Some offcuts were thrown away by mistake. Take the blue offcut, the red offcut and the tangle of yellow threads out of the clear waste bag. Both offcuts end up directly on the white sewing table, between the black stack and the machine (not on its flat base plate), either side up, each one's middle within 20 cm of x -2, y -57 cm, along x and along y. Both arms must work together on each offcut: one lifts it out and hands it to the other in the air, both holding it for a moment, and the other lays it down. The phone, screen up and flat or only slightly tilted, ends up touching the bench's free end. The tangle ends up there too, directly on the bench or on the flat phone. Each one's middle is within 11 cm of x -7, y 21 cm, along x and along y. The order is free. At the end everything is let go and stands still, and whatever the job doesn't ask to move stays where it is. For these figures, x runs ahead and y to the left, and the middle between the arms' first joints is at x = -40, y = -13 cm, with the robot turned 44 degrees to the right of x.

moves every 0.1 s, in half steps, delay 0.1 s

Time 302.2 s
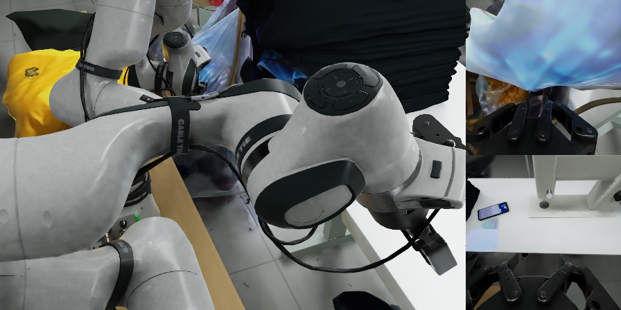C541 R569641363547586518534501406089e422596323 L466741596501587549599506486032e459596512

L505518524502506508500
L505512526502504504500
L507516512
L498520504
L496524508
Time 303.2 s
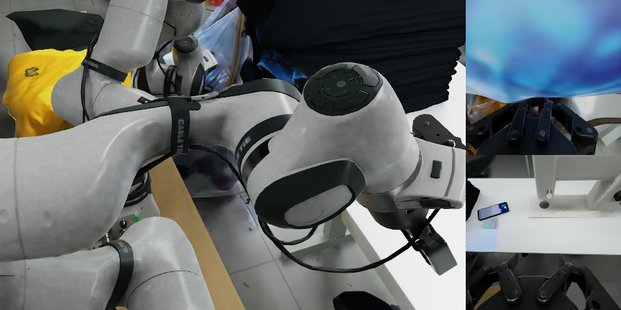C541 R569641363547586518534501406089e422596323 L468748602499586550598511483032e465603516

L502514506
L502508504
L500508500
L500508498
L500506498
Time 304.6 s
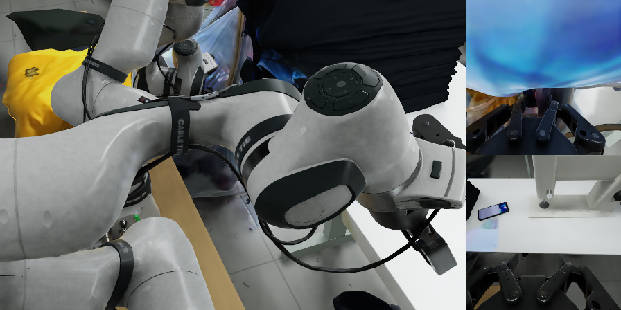C541 R569641363547586518534501406089e422596323 L467751603499587550598511483053e465606518

L494498504
L494494502
L496490502
L506482500
L512478497
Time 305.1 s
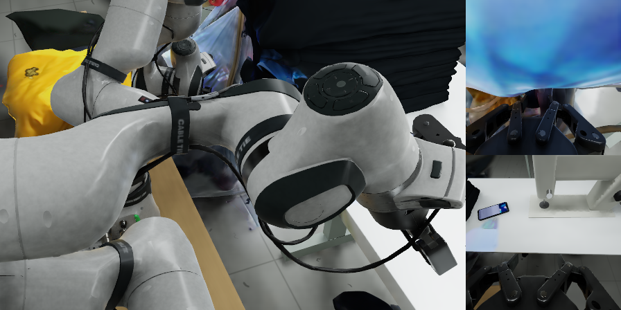C541 R569641363547586518534501406089e422596323 L466750604499586550598511483053e464606518

L510484495
L500492496
L496496500
L496496502
hold
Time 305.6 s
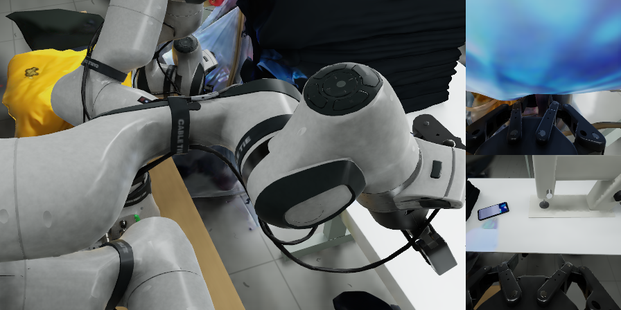C541 R569641363547586518534501406089e422596323 L468748603499587550598511483053e465604517

hold
hold
hold
hold
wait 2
L502498502500502498472
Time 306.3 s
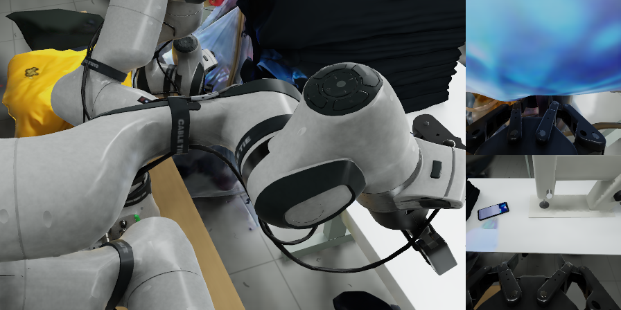C541 R569641363547586518534501406089e422596323 L468748604499586550598511483053e464604517

L504498506502504498472
L505498514504506494474
L507500518506506494484
L507502516506506494493
L505508512504504496500
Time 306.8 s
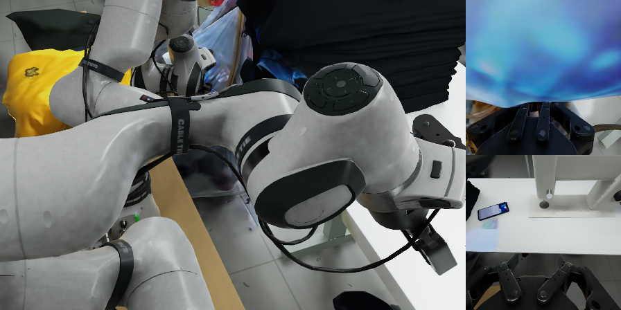C541 R569641363547586518534501406089e422596323 L468747606504585553597509480024e461604519

L508510508
L503514510
L506514508
L504510504
L502504502
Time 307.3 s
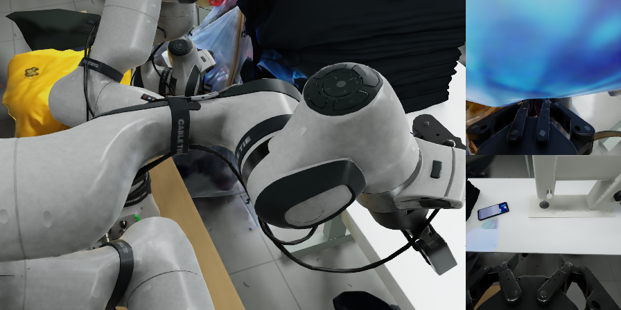C541 R569641363547586518534501406089e422596323 L469749608505584554597508478024e459607521

hold
hold
hold
hold
hold
hold
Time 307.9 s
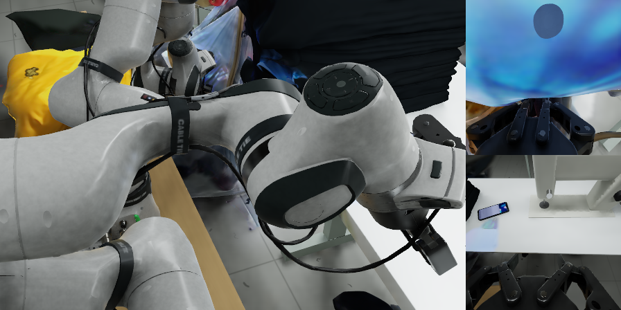C541 R569641363547586518534501406089e422596323 L469749608505584554597508478024e459607521

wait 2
L500504500
L500506500
L500506500
L500506500
L500504498
L500504498
L500504498
L500504498
L500504498
L500504498
L500504498500500500475
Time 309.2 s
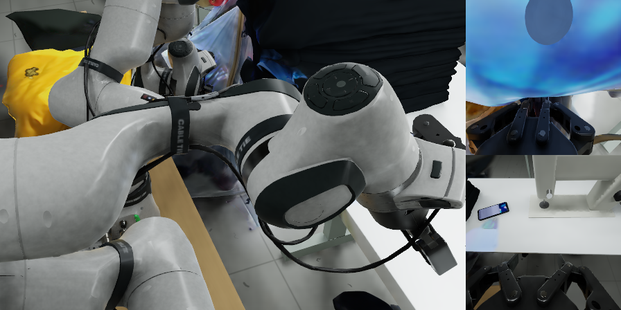C541 R569641363547586518534501406089e422596323 L470750608506584554597508478024e459608521

L500504498500500500475
L500504498498500500477
L500502496498500500487
L498500496498500500493
L498498496500500500493
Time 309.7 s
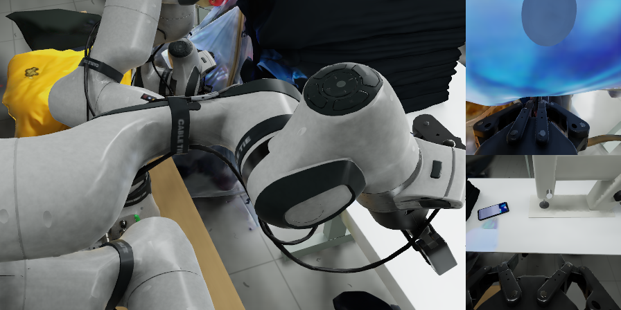C541 R569641363547586518534501406089e422596323 L470750609506584554597507478008e459608521

L498490496500500500493
L498482498
L498482498
L498488500
L498496500
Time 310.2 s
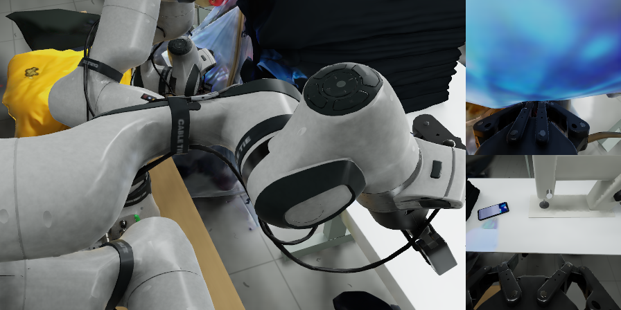C541 R569641363547586518534501406089e422596323 L470748608506584554597507478008e459606521

L498496500
L500496502
L500496500
L498496500
hold
hold
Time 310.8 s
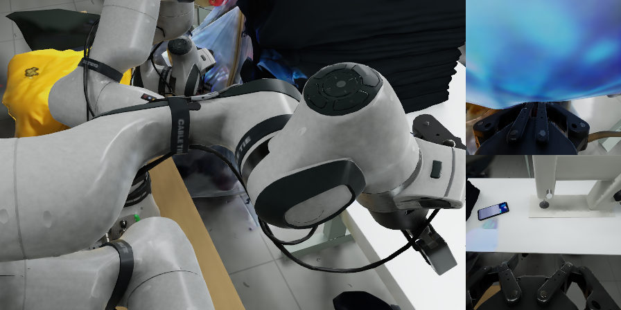C541 R569641363547586518534501406089e422596323 L469748608506584554597507478008e459606520

hold
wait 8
R498500502 L498492494500504500493
R498500502500496500500 L495482486
R489498511504488498500 L489468473498508500493
R481498521508480498500 L488460463498512500493
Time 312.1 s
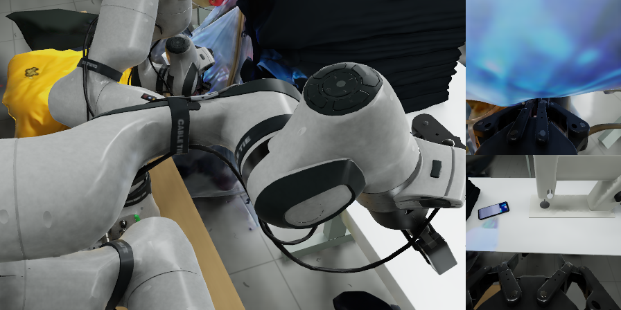C541 R569641364547586519536501407089e421597322 L469745606507584554597508476008e457603519

R475498525508476498500 L485458451494512500493
R477498521506478498500 L479460445490510501493
R487498511504486498500 L490474461490506501493
R489500509504488500500 L490476461488504503493
R487500513504484500500 L487480449482506505493
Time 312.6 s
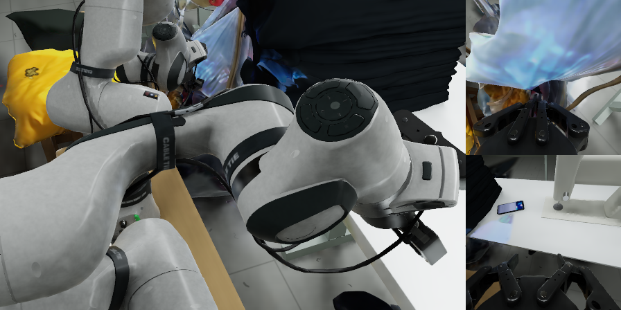C541 R564640368544584531551505414089e421603314 L465736595510587547594507467008e449590509

R485496517504484498500 L483472441482506505493
R485494515506486498500 L479466443480504505493
R485500513504484498500 L483476439478504505493
R485500513504484498500 L483474439478504505493
R485498515504484498500 L481468441480506505493
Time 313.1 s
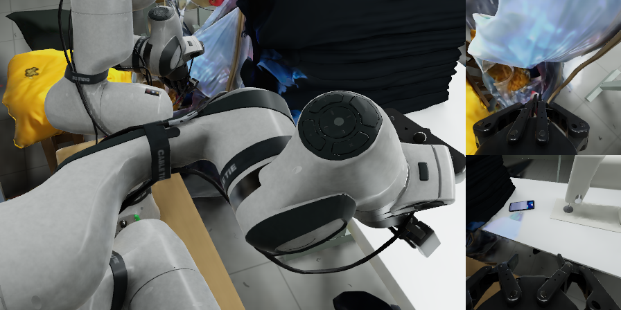C541 R561640372540582540563507422089e421606308 L460730580507595530592505462008e443579496

R483498515506484498500 L483470437480508505493
R485498515506484500500 L487470439482506503493
R485498515504484498500 L489466439484508503493
R485496515504484498500 L493466440484510501493
R485498513506484498500 L493464442484510501493
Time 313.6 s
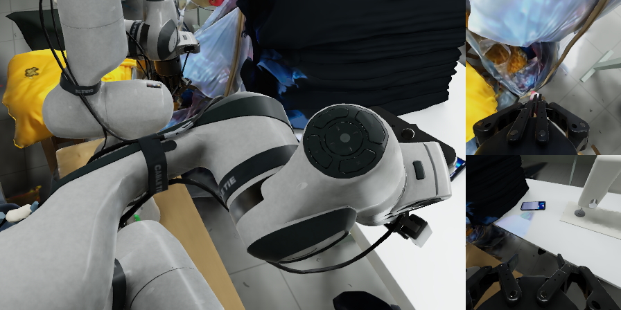C541 R557639376535580549573509432089e423609302 L456722563504599513589502455008e441571479

R485498513506484500500 L495462444486512501493
R485498515504484500500 L499460444488512499493
R485496515504484498500 L501458444490512499493
R485496515506484498500 L505456444492514498493
R485498513506484498500 L505456444494516496493
